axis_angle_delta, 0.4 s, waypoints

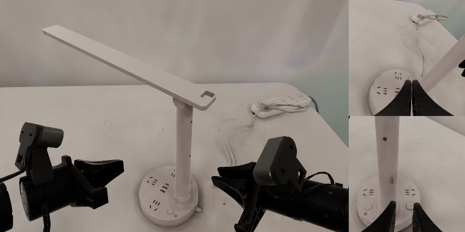R 214 -114 145, 55 74 -39, 81 -59 2, 16. L 211 78 181, 64 -67 -38, -54 -74 41, 0. Camera 0 -27 474, 77 1 -64, 0 -100 -1

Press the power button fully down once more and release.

right position: 1.0 -0.8 -2.3; rotation: -0.60 0.68 0.42 5.2; gripper: 0.0
left position: -2.5 -1.8 -4.8; rotation: 0.72 -0.27 -0.64 18.9
